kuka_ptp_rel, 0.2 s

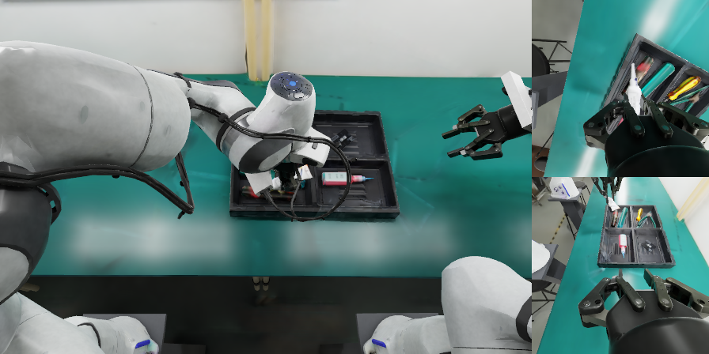R joints -93 24 61 -123 19 110 49, 451 -470 181, 1 71 -71, 100 -1 0, 51. L joints -26 10 -20 -130 6 141 14, 376 -52 128, 1 -1 -100, 91 41 1, 28. Camera 2 -6 847, 47 -1 -88, 0 -100 1

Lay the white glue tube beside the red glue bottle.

L: PTP_REL {A1 -3.33, A2 6.28, A3 -0.89, A4 9.20, A5 2.67, A6 -3.29, A7 2.51}
L: GRIP(0.4)
